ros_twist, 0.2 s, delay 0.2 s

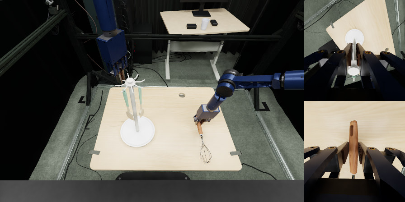R 460 -268 72, 15 3 -99, 1 -100 -3, 20. L 461 128 413, 1 0 -100, 86 -51 1, 8. Base. Camera 24 1 803, 63 0 -77, 0 -100 -1

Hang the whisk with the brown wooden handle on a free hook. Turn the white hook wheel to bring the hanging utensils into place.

right_twist: {linear: {x: -0.013, y: -0.006, z: 0.059}, angular: {x: 0.05, y: -0.29, z: 0.23}}
right_gripper: {position: 0.000}
left_twist: {linear: {x: 0.018, y: -0.011, z: 0.001}, angular: {x: 0.00, y: 0.00, z: -0.43}}
left_gripper: {position: 0.008}
cmd_vel: {linear: {x: 0.000, y: 0.000}, angular: {z: 0.00}}
